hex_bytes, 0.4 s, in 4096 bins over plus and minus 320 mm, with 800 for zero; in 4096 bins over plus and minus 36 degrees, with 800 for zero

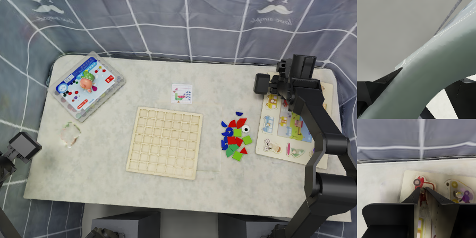R 314 825 381, 8 82 57, 99 -1 -12, 7. L -446 685 92, -25 94 23, 68 0 74, 60. Camera 851, -3 95 30, 100 3 0

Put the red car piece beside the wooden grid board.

86A80176B800800800FFF8008008008008008004D0
